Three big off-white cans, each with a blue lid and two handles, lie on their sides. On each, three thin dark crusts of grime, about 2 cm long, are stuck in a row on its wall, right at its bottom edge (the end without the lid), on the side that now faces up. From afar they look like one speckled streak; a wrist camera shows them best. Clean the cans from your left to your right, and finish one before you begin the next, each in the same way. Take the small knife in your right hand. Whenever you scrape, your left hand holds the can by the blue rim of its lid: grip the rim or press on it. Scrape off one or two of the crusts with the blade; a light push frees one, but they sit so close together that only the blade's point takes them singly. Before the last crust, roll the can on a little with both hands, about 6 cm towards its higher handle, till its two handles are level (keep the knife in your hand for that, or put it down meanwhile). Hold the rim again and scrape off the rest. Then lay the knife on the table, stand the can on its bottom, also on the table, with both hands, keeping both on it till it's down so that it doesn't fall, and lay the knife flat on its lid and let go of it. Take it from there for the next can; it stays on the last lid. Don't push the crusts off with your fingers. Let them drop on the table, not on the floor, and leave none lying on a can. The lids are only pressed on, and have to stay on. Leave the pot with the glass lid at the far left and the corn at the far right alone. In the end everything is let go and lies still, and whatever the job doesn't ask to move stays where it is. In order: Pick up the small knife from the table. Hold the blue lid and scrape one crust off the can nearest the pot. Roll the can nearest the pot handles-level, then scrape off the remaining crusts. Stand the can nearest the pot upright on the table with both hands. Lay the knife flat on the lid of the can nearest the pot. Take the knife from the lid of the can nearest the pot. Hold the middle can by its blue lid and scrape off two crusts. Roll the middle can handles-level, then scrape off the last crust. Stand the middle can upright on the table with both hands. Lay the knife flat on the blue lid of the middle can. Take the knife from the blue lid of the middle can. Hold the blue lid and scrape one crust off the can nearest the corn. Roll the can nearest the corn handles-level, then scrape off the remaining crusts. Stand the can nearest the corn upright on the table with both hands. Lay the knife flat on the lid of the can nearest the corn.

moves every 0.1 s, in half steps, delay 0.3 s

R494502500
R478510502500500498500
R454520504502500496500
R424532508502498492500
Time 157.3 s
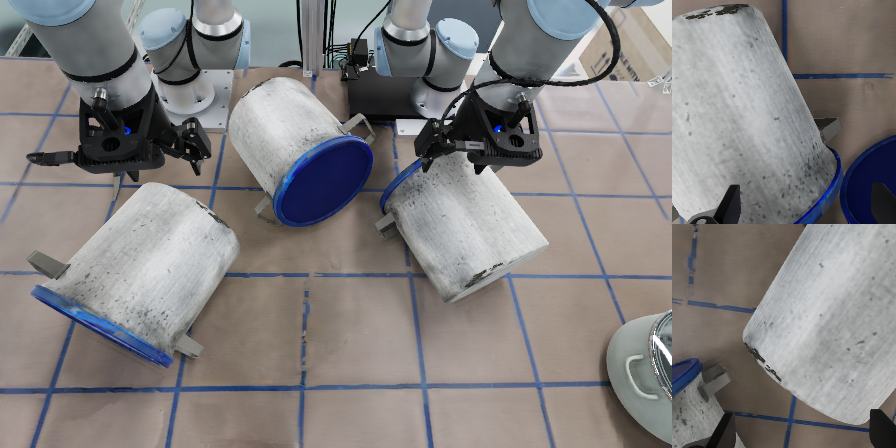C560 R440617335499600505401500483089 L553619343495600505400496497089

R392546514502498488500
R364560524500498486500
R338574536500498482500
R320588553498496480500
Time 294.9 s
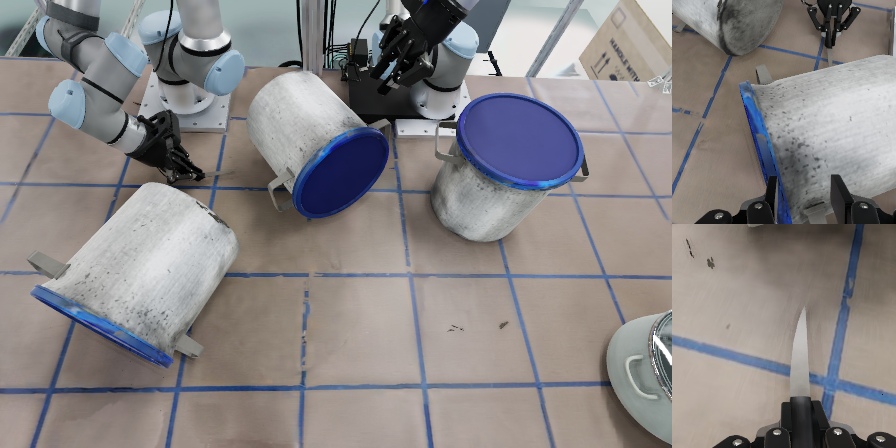C560 R423689390550585515528501404018 L524612389448585487472498596040

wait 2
R500504500
R500508500
R500516500
R500520500
R500520500
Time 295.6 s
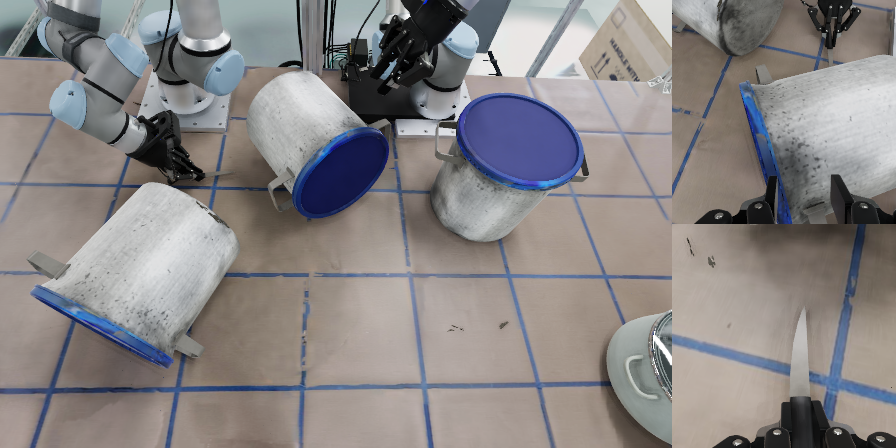C560 R423690391550585515528501404018 L524612389448585487472498596040

R500518500
R502514500
R502512500
R502508500500500500521
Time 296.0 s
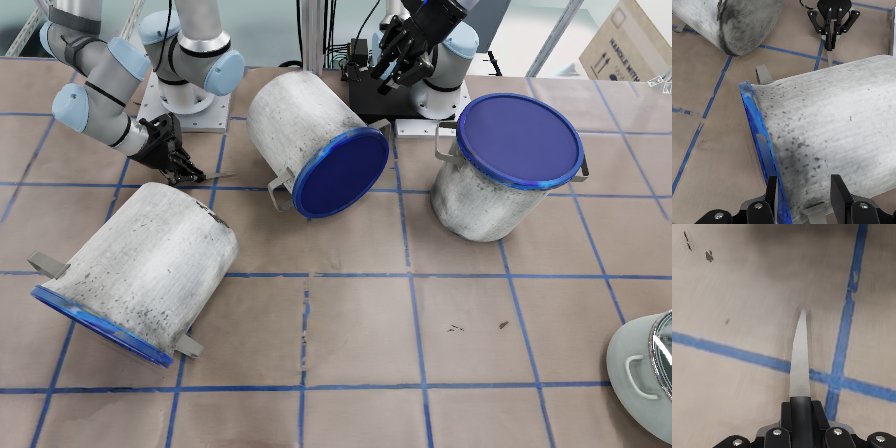C560 R423692391550585515528501404018 L524612389448585487472498596040

R502506500500500500521
R502504500500500500523
R502502500500500500523
R504486498500500500514
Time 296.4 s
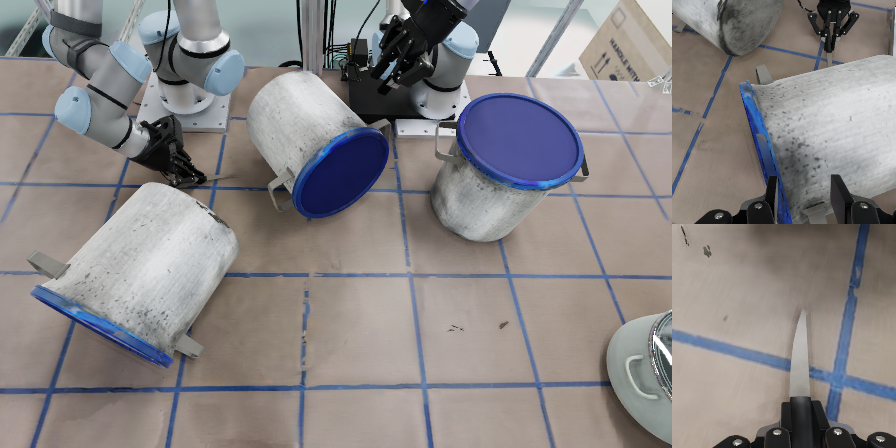C560 R423693391550585515528501404018 L524612389448585487472498596040

R506470496
R526436486500498500500
R542406476498496502500
R562380466498492502500
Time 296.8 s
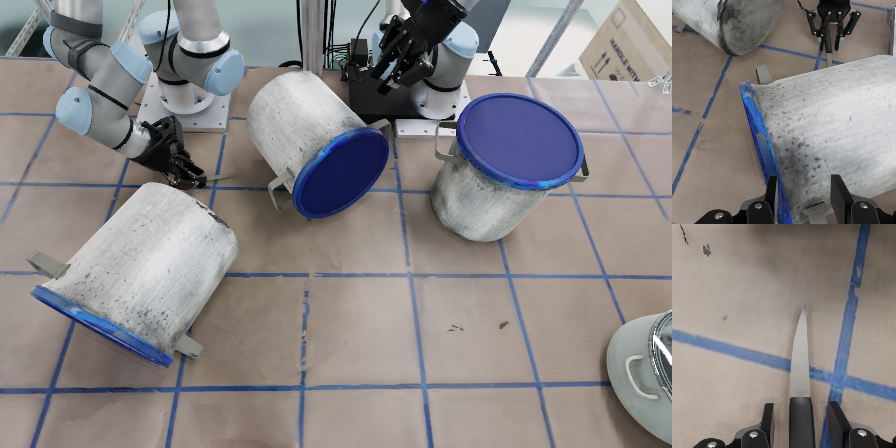C560 R423693391550585516529501404040 L524612389448585487472498596040

R576364458498492504500
R586354454498490504500
R590348452498490504500
R572382464498492502500
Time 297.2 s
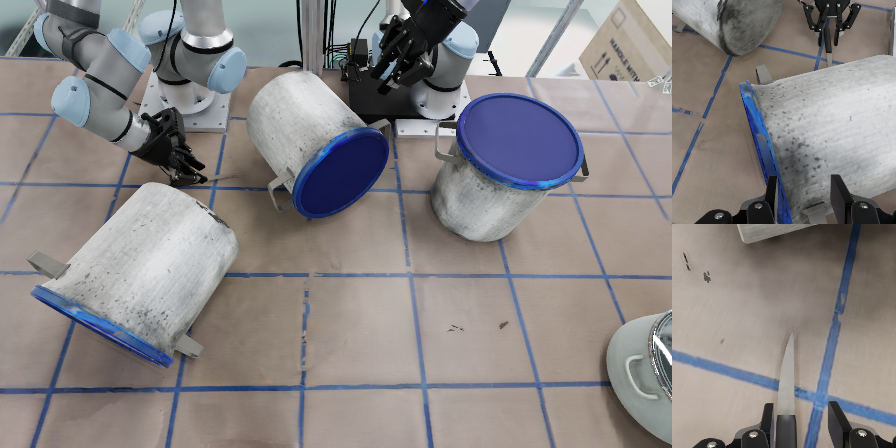C560 R427684388549586516530501405040 L524612389448585487472498596040

R572382464498492502500
R574378462498492502500
R580368458498490504500
R588356454498490504500
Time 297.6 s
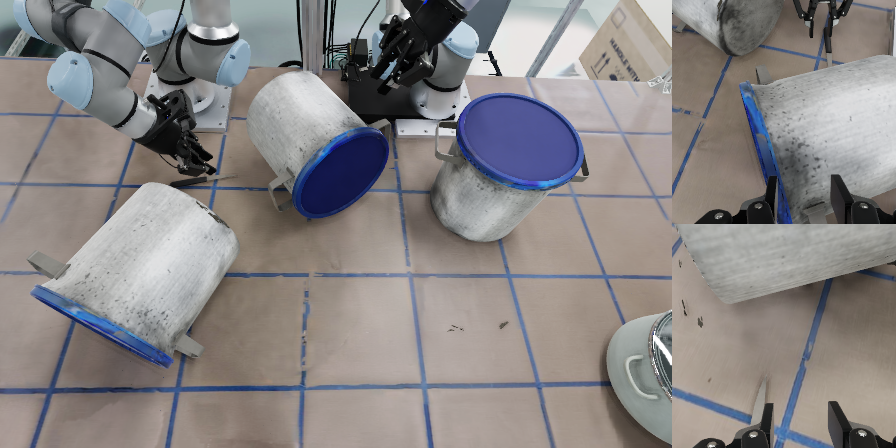C560 R437668383547587517534500406040 L524612389448585487472498596040

R582368458498490504500
R572382464498492502500
R552418474
R534446484
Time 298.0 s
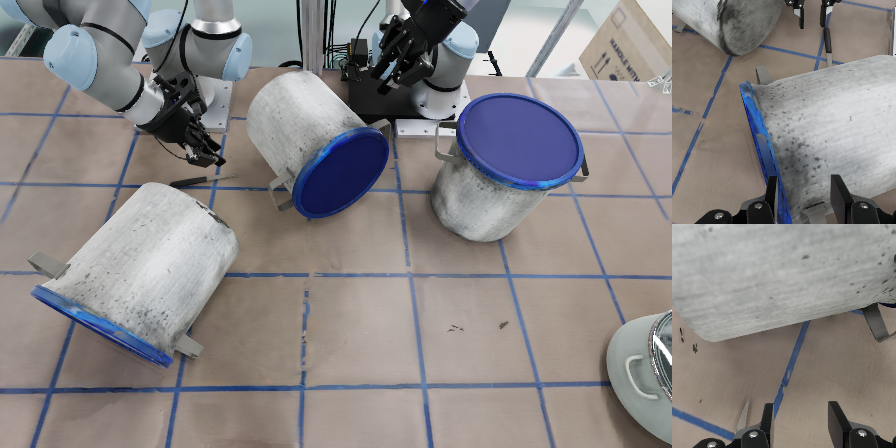C560 R446653378545587518537500407040 L524612389448585487472498596040

R518470492
R510484496
R504492498
R502496498
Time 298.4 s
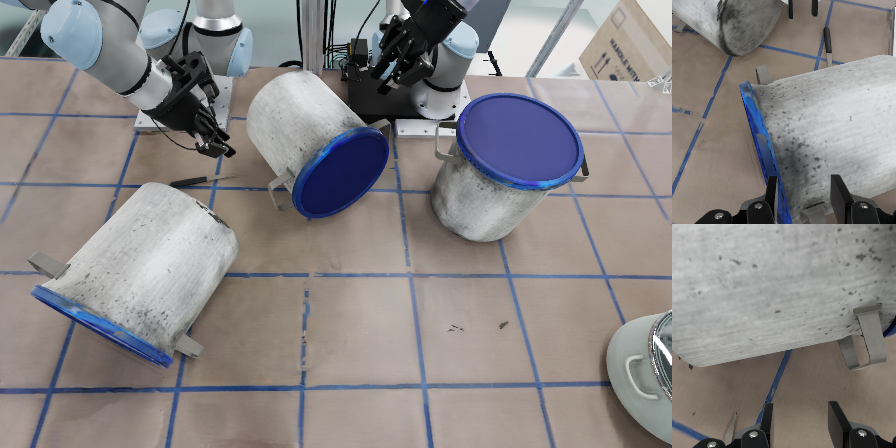C560 R453642374544588519540500408040 L524612389448585487472498596040

hold
hold
hold
hold
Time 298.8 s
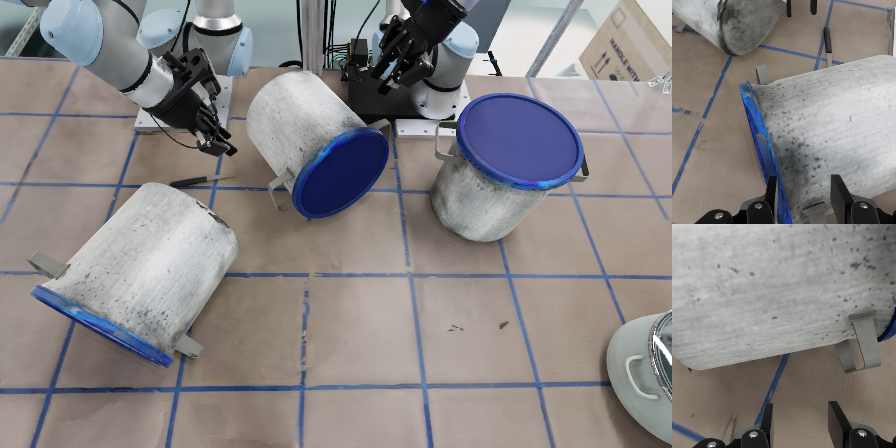C560 R454640374544588519540500408040 L524612389448585487472498596040

L502510504504498496500
L508538516508494488500
L516576534514484476500
L528616550518474462500
L540644562520466452500
L550654568516458446500
L556650564510454446500
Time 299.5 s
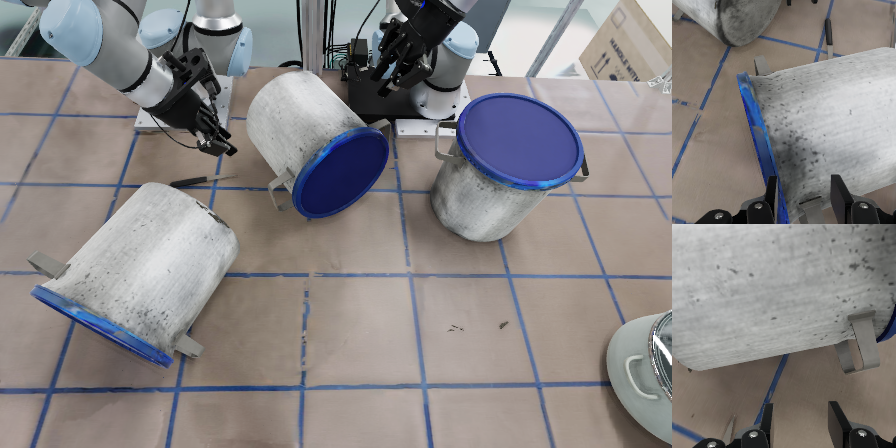C560 R454640374544588519540500408040 L525616391452587488470497595040

L554630556504456450500
L546598542500464460500
L532564528498476474500
L520536516498486484500
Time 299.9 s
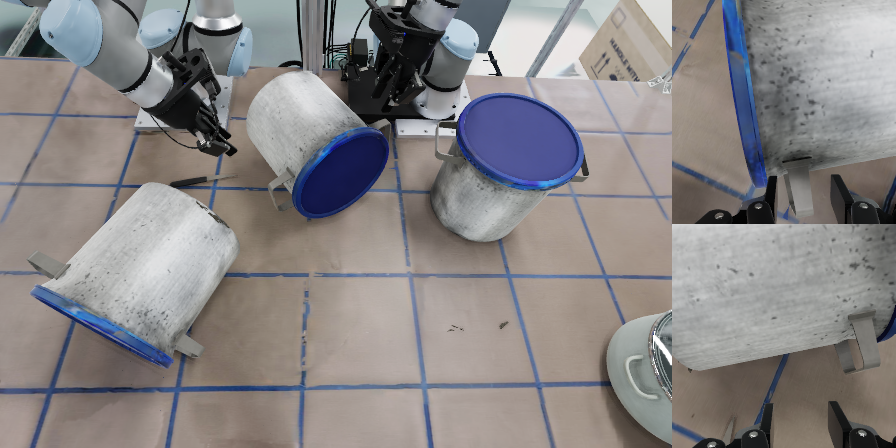C560 R454640374544588519540500408040 L530633398473596489455498589040

L510520510498494492500
L506510506
L502506504
L502504502
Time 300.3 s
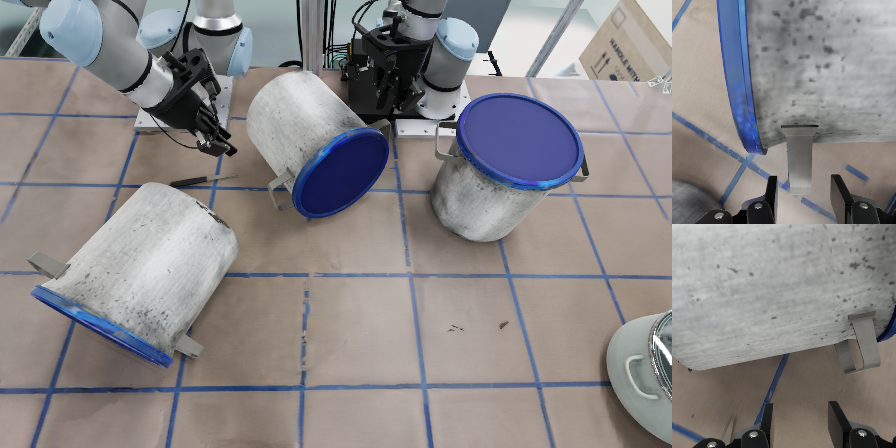C560 R454640374544588519540500408040 L535643402488598486445504583040

hold
hold
hold
hold
